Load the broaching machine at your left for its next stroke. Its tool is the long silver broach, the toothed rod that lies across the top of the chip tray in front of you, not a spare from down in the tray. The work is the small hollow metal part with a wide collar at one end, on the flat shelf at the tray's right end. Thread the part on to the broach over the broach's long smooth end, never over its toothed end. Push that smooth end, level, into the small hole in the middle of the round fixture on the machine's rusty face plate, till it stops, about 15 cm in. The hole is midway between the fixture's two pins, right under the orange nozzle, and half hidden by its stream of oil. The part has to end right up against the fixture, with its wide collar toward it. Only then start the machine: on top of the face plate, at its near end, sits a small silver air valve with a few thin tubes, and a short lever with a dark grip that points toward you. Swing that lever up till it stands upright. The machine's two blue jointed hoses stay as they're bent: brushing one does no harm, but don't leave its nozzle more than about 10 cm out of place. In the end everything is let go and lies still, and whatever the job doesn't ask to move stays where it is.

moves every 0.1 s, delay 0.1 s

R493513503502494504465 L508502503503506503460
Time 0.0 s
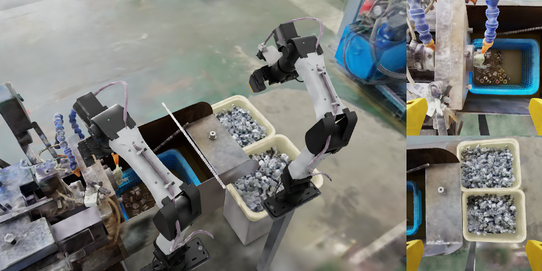C550 R554697472476588541587501549094 L435696399476589539584499553094

R486526506504489507465 L516505505506513507460
R486522502503489507484 L517502503505513506470
R485521500503487509500 L522499505507516507488
R482521503506485511500 L522501510509518509494
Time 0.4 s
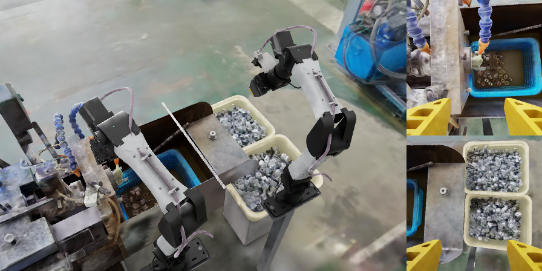C550 R551706474469587540583504555060 L437698400475586544588502547046

R484517501505487509500 L521504508506516506500
R482521500504486510500 L521504508506517506500
R480522504507484511500 L520505512508519508500
R485518500504487509500 L519504509507516507500
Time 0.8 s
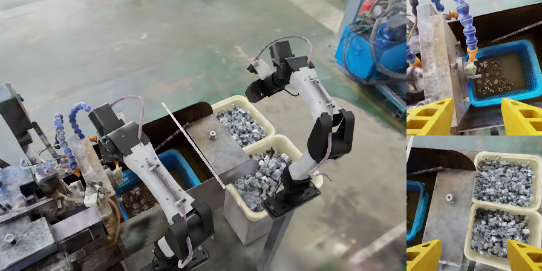C550 R546715477457581540575507565060 L442701403475581553594507534043

R484521499504486510500 L521505510507518507500
R481523504507485512500 L520506514508520509500
R485518500504487509500 L518505511506516506500
R484520498503486509500 L519506512506518507500
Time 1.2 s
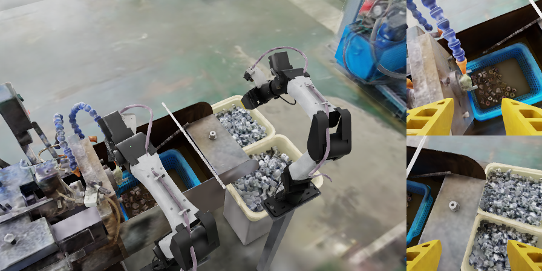C550 R541724478446575538566510575060 L446704406477575562597514519043

R482523503506485511500 L519506515508520509500
R481533501505484511500 L522510518509523511500
R480536498503483511500 L524511519509524511500
R480532497504483512500 L524511519509524511500
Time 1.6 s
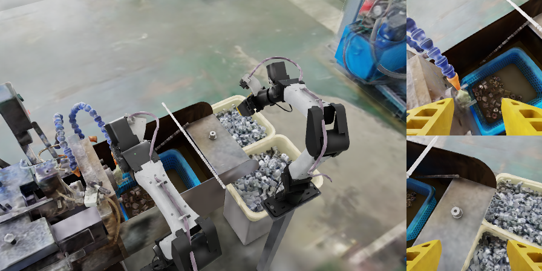C550 R537731480436568536556509582060 L448707411481568570597522506043

R481529496505483512500 L524511519508525512500
R483528494504483512500 L524511519509525512500
R484526493505484512500 L524510520509525513500
R485524493505484512500 L525510519509525513500
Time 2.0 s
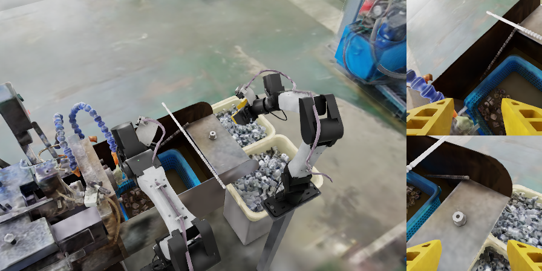C550 R530744481424558528540508591060 L453712419490558581592537485043

R486524491504485511500 L525510520509525513500
R487523491504486511500 L525513520509524512500
R488521490504486511500 L524515519508524512500
R488520489504487510500 L525516518508524512500
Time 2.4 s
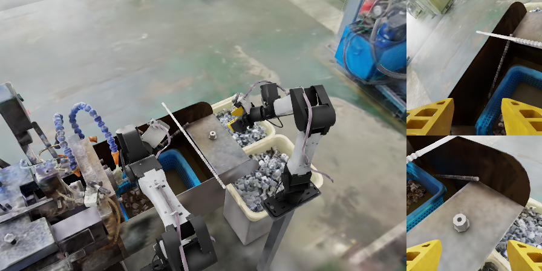C550 R526754481416549521527506596060 L458715426500548588580552471043

R489519489504487510500 L525515518509524513500
R490517488503488510500 L526516517509524513500
R491516488503489509500 L526517516509524513500
R492512488502490508500 L525517516509524513500
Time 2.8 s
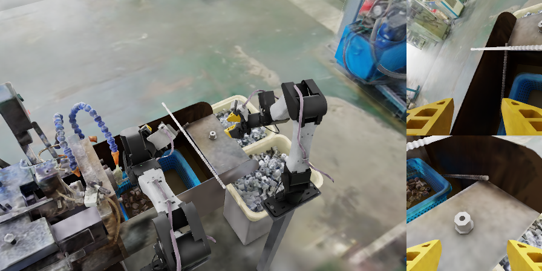C550 R523761480410542514517503598060 L462720433512539591564567463043

R493510489502491507500 L525517515510523513500
R495504491502494506500 L526518514511523513500
R497501492501495505500 L526519512510523513500
R498498493499496504500 L526521511510523512500
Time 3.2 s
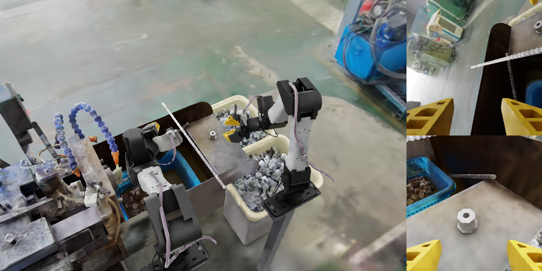C550 R522765478408538511512500599060 L466725440525531592545580461043

R498498494499497503500 L525520510511523513500
R498498495499497503500 L526523509512523513500
R498499495499498502500 L526524508512523513500
R498499496 L525527506512522512500
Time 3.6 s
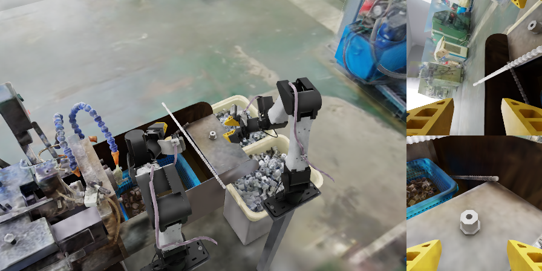C550 R522764478407537510511500599060 L470730445537524590527590465043

R499500498 L524528505513522512500
L524530502512521511500
L523529500511520510500
L520522499510517508500
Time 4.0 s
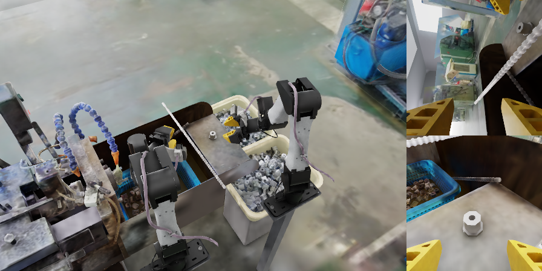C550 R522764477407535508509501600060 L475740449551518584506597476043

L517516498508514506500
L514511499508512505500
L512508500507511504500
L511507500506509503500
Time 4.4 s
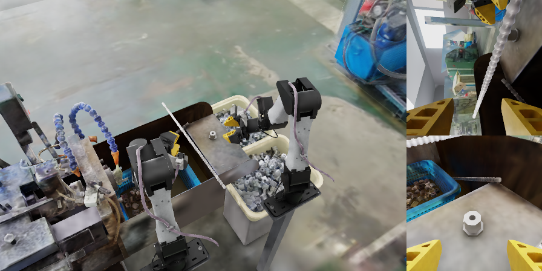C550 R522764477407535508509502600060 L478747449559516579497598483043

L510504502506508503500
L509504502506508503500
L509505502505508503500
L508504502505508503500
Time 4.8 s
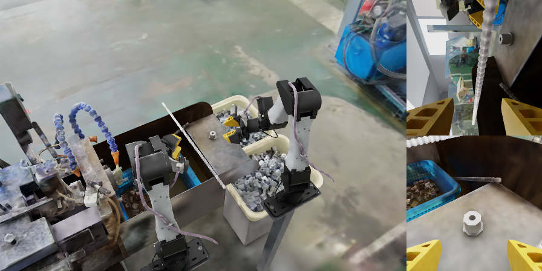C550 R522764477407535508509501600060 L480750449562514577493599487043

L508500502504506502500
L507497502504505501500
L506496502503504500500
L506497502502504500500
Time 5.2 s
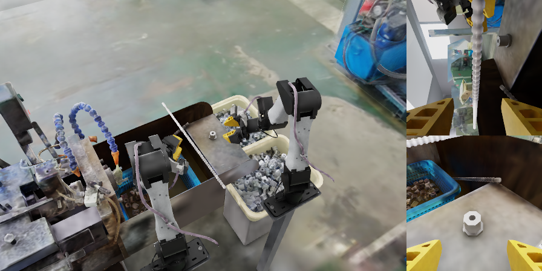C550 R522764477407535508509501600060 L480751449564514576491599490043

L505498501501504500500
L505497501501504500500
L504498501501503500500
L503500501
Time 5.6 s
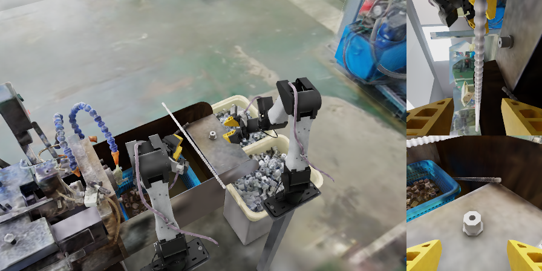C550 R522764477407535508509501600060 L481751449565513575490599491043

hold
hold
hold
hold
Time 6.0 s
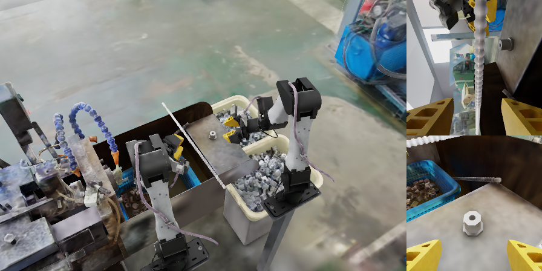C550 R522764477407535508509501600060 L482751450567513573490599492043

R489506499500501500500 L507501504
R481510499500502500500 L513502508502500501500
R479514496496503499500 L514503510
R482515497493504499500 L509504511500497500500
R485512501493504499500 L504503511499496500500
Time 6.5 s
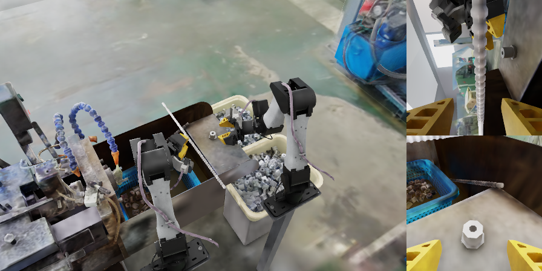C550 R516766477406533510509496600060 L487751451569511571489599495043

R487511501494504499500 L502502511499496499500
R488508502495503499500 L501501510499496499500
R491505503496503499500 L500502508499496499500
R492504504497503499500 L500501508499496499500
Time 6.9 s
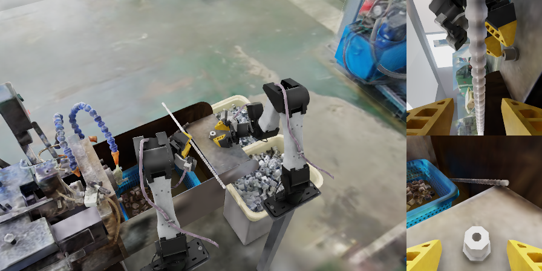C550 R512770476407534510511500599060 L489752453569511571489599495043

R491502506 L500501508499496500500
R490503506 L500501508499496500500
R490503506 L500501508499496499500
R492500507 L498502506498496499500
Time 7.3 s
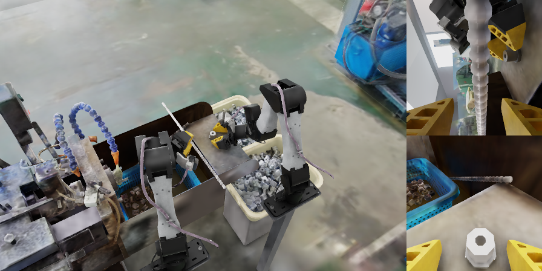C550 R510772475407535510512501599060 L491752455569511572488599496043

R494497509 L497502505498496499500
R495495509 L496500504499497499500
R495495508 L497500503499497499500
R495496508 L497501503498497499500
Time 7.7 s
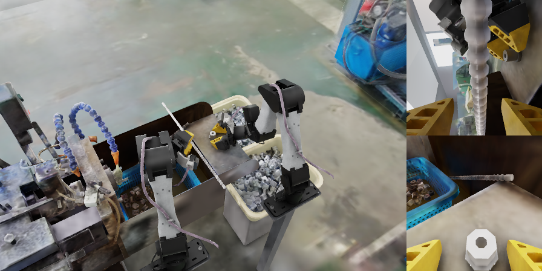C550 R509773476407536511512502599060 L491752455568511572488599496043

R495496508 L497501503498497499500
R497497506 L497501502
R498498503 L498501502
hold
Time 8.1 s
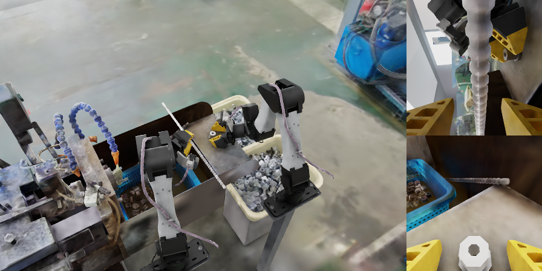C550 R509772477407535512513501599060 L490752456567511573489599494043

hold
hold
hold
hold
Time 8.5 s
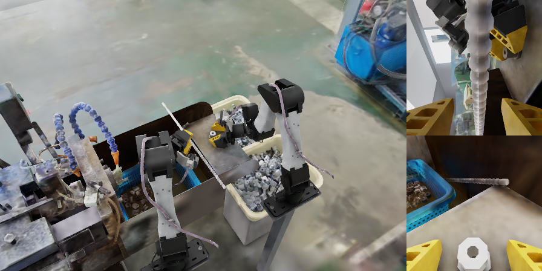C550 R508772478407535512513501599060 L490752456566512574489599494043

R500500500500500500460 L500500499500500500460
R500500500500500500460 L500500499500500500460
R500500500500500500463 L501500499500500500482
R500500500500499500475 L501498499502500501491
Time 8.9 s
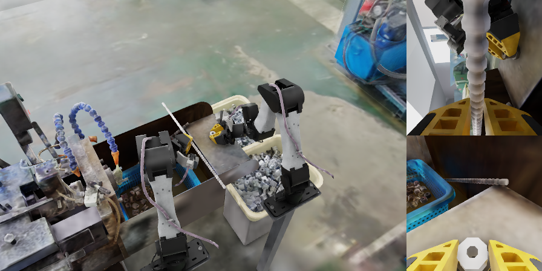C550 R508772478407535512513501599026 L490753456566512574490599493010

R500500500500499500475 L500498500502500501491
R500500500500499500476 L500499499501500501491
hold
hold
